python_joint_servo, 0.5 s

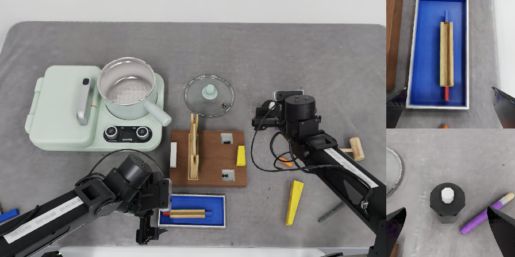R joints 12 86 51 -4 5 7, 422 -237 112, 74 3 -67, 4 -100 1, 84. L joints -44 74 41 -32 23 41, 158 66 65, 0 -53 -85, -100 -2 1, 85. Camera 8 12 849, 44 -2 -90, 1 -100 3
right.servo_j([0.217, 1.501, 0.890, -0.066, 0.095, 0.126])
right.gripper.move(0.084)
left.servo_j([-0.760, 1.290, 0.707, -0.557, 0.399, 0.713])
left.gripper.move(0.085)

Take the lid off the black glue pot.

right.servo_j([0.199, 1.612, 0.926, 0.010, 0.076, 0.119])
right.gripper.move(0.043)
left.servo_j([-0.811, 1.383, 0.670, -0.401, 0.369, 0.672])
left.gripper.move(0.032)
